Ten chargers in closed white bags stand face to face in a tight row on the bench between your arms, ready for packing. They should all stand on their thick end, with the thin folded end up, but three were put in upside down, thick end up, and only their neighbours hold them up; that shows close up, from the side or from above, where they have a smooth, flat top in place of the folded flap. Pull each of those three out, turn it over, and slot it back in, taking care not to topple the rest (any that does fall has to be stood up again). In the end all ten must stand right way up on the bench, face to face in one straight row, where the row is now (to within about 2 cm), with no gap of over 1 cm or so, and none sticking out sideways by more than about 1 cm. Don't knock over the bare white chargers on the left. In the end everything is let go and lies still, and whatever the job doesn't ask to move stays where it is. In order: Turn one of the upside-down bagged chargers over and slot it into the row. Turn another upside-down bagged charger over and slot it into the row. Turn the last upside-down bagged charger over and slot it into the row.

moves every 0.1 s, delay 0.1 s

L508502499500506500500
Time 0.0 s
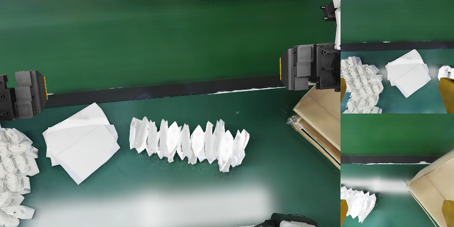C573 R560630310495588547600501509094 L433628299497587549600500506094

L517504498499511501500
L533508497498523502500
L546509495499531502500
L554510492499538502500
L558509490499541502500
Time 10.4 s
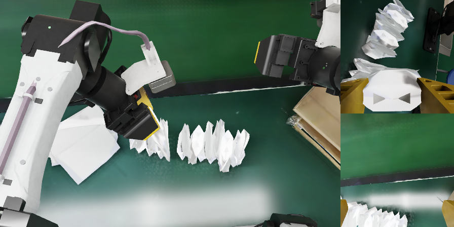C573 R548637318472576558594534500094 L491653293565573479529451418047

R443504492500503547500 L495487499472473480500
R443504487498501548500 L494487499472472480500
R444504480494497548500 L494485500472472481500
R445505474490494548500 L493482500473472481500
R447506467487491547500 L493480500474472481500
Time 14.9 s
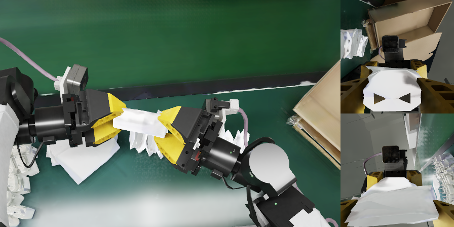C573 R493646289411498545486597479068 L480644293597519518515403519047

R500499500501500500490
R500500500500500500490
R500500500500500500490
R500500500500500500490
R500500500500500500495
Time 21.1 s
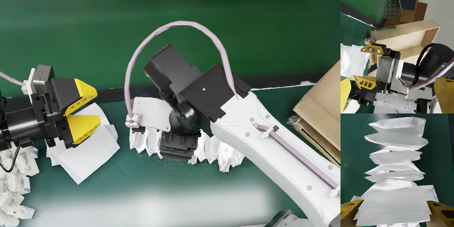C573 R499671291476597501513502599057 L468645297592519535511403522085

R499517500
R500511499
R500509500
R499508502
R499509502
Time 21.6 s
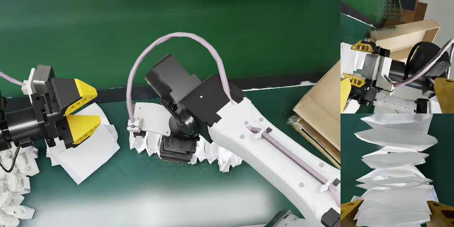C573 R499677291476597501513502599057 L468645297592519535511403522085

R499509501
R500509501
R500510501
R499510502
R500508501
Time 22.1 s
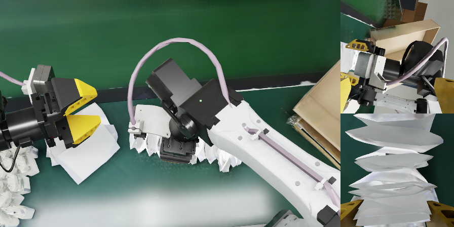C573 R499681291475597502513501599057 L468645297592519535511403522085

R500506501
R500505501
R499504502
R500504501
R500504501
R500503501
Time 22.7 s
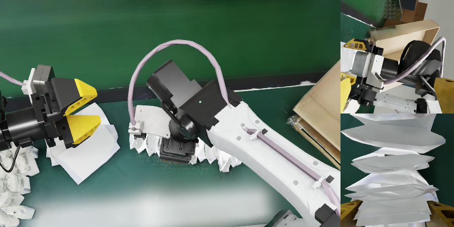C573 R499682291475597503513501599057 L468645297592519535511403522085

R500502501
hold
hold
hold
R501500501500500499530
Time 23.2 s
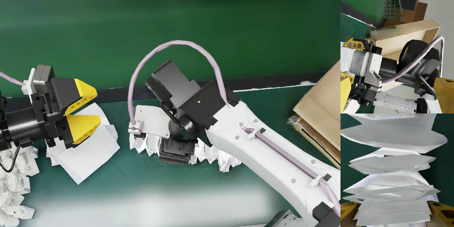C573 R499682291475597502514501599057 L468645297592519535511403522085

R501500501500500499530
R500491501501500499516
R500481501
R504465507 L505502499504505503500
R505451516503501502500 L510505498507509506500
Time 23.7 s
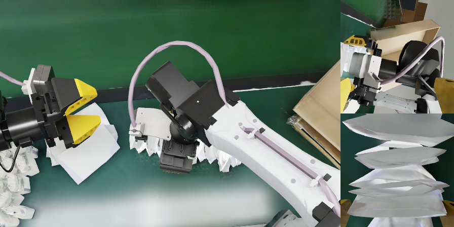C573 R500681290478598499514504599086 L468645297592518535511403522085

R519456532507509509500 L518510496513516512500
R532467544509517515500 L525512494519523517500
R548475551509522518500 L528514493524528520500
R554478551508523519500 L528516494526530522500
R554484547507521518500 L528518493528532523500
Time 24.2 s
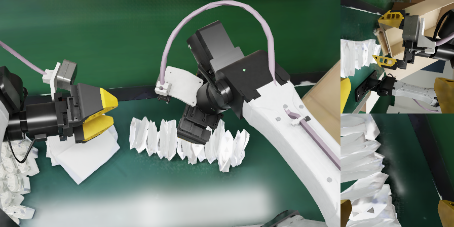C573 R512669306468594513536499593086 L476649296595527517526404503085

R549485543506518518500 L527518493528532523500
R539487535505514516500 L526519494528532522500
R532489532504511515500 L525519495528531522500
R522487527505508512500 L524519495528531522500
R517484524506506510500 L523518496527531522500
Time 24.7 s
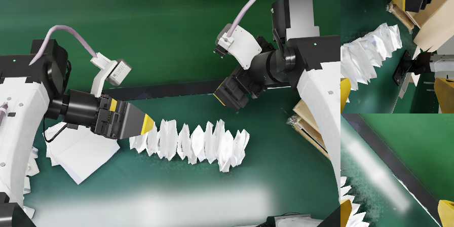C573 R532668323458587528561504579086 L488656293587549491541420457085

R508484516506502507500 L522517497527531521500
R503485511505500505500 L522518499528531521500
R501487508504499504500 L522517500529531521500
R501487508504500503500 L522516501529531520500
R502488508504500502500 L522514502529531520500
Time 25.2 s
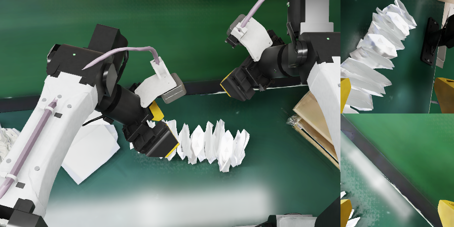C573 R534667326455584531564506577086 L499663290566572479530449420085

R502488507504500502500 L522514503529530520500
R502490506503500502500 L523513505530530519500
R501494503 L523512506530530519500
R500497501 L519517507527526517500
L515522508524522514500
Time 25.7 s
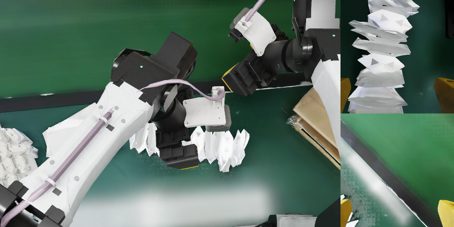C573 R535664328453582534564505576086 L511670289540590483500482402085

L506527508516513510500
L499533504509507508500
L495531501504503507500
L496524499503502506500
L498513499502502504500
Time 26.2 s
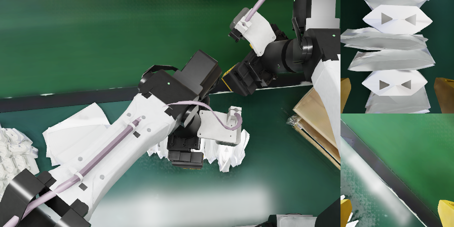C573 R534664328453582534564505577086 L514681291531595493487497401085

L499506499502502503500
L500503499502501503500
L500503499502501503500
L500503499502501503500
L500503499502501503500
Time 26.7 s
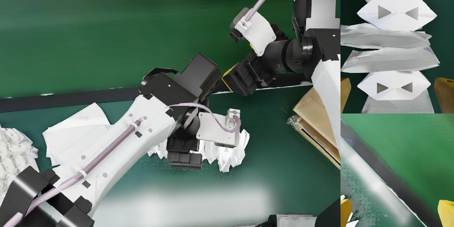C573 R535664328453582534564505577086 L513683291530595493486497401085

L500502499
hold
hold
hold
hold
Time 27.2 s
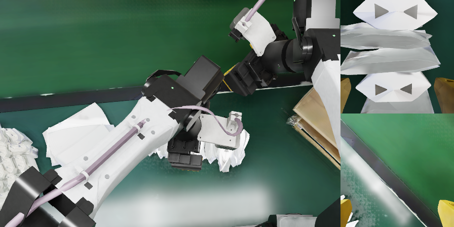C573 R535664328453582534564505577086 L513683291528596494485498401085

hold
L501500500500500500495
L501500500500500500495
L500500500500500499490
L500499500500500499490
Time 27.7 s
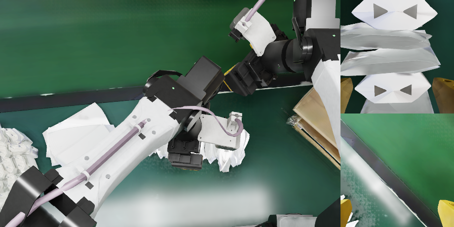C573 R535664328453582534564505577086 L513683291527596494485498401079

L500499500500500500490
L500499500500500499490
L500499500500500499490
L500499500500500500490
L500499500500500500490
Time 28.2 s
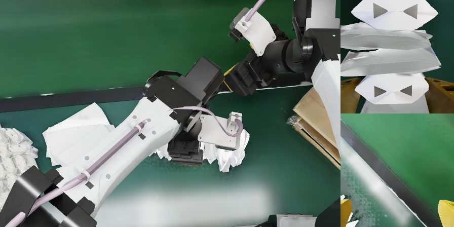C573 R535664328453582534564505577086 L513684291527596494485498401060

L500498500500500499490
L500499500500500499490
L500499500500500500490
L500499501500500500490
L500499501500500500495
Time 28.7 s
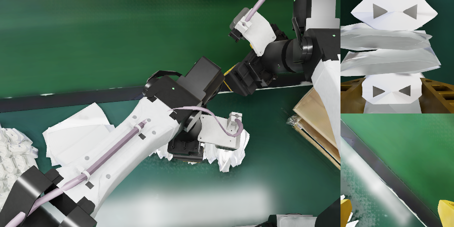C573 R535664328453582534564505577086 L513684290528596494485498401048

L500499501500500500495
L503491504501500499495
L506484507501500498505
L508472509502500498500
L509462510503500497500
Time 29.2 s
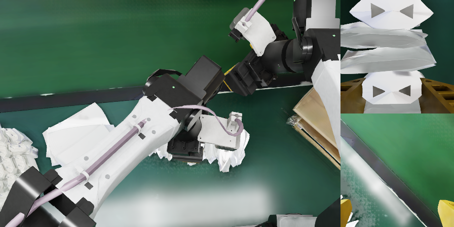C573 R535664328453582534564505577086 L513682290527596493485497401048

L509454510504500496500
L508448509504500496500
L505440508503499497500
L502436507503499497500
L493455507496491494500
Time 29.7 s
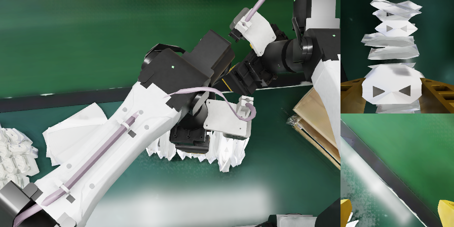C573 R535664328453582534564505577086 L514662291528596494485498401048

L486477506488484492500
R496498498499503504500 L479491503479477489500
R492497496497507509500 L480491501476473484500
R483493492495514517500 L482491497473471481500
R474490486493519525500 L483488492472471480500
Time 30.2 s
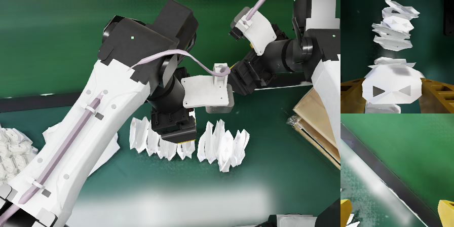C573 R534663328452581535567508574086 L506655294540590484508479402048

R468486480489522532500 L485482492474471479500
R464485476486521537500 L486480492475470478500
R461486472482519541500 L486480493474470478500
R460486469480517542500 L486480494474470478500
R461486466478515543500 L486480496474470478500
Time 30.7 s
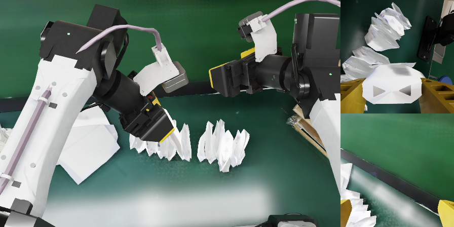C573 R526658323437563545576538552086 L496654292566572478536444426048

R462486464477513544500 L485480497474470477500
R465488461474511544505 L485479497475470477500
R466490458471508544505 L484479499475470478500
R468492456469505544500 L484478500476470478500
R470494455467502543500 L483479501476470478500
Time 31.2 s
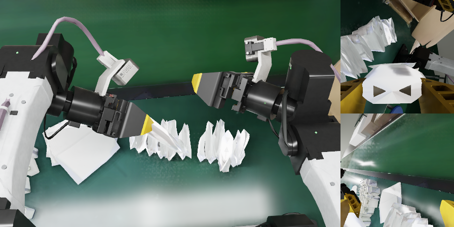C573 R515651313420533550552579532091 L488652291588547489542415467048

R473497454464500542500 L484479501477471479500
R475499454462498541500 L485480502478473480500
R479502456463496538500 L487481503481477483500
R483504460463496534500 L489483504483480485500
R488507471468497526500 L492485504487485487500
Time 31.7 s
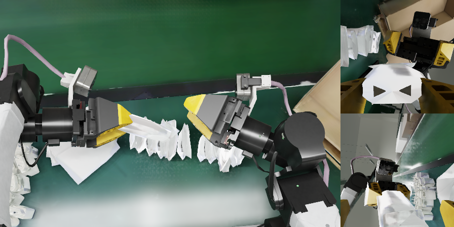C573 R506646295410503543506600506091 L481648291595528511527404506048

R492506480474498520500 L495486502489488489500
R489505493482500512500 L497489502493492492500
R484506500487501507500 L498490501496495494500
R480506504492502503500 L499492500498497496500
R480504507495503502500 L499493501500498497500
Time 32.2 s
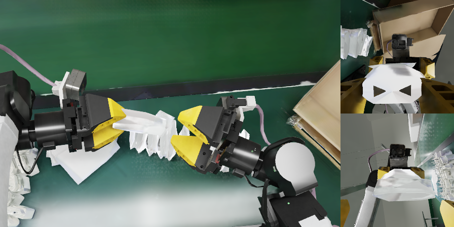C573 R500645288408494539487598483091 L479646291596522519518404520048

R482500508498504501500 L499494501500498497500
R485496509499504501500 L499494501501498497500
R491492507501504502500 L499494500501498497500
R495490506502503502500 L499496500
R497490503502502502500 L500498500
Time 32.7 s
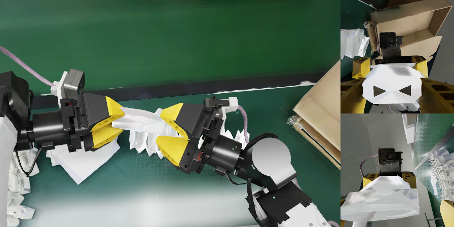C573 R494649290409498541488597477091 L479644292596520521515403520048

R497491502
R497491500
R497492500
R498493500
R499496500
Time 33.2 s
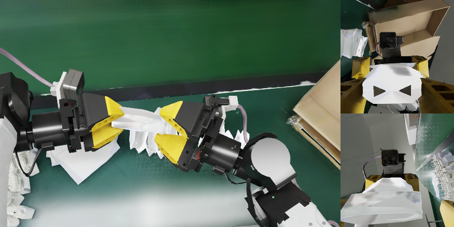C573 R494647290409496542486597479091 L479644292596519521514403520048

hold
hold
hold
R498498500
R496496500500499499500
R497497500
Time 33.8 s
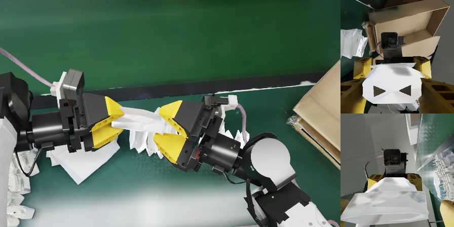C573 R493646290409496542486597479091 L479644292596519521514403520048

hold
R500503500500500499495
R500503500500500499495
R500503500500500499490
R500503500500500499490
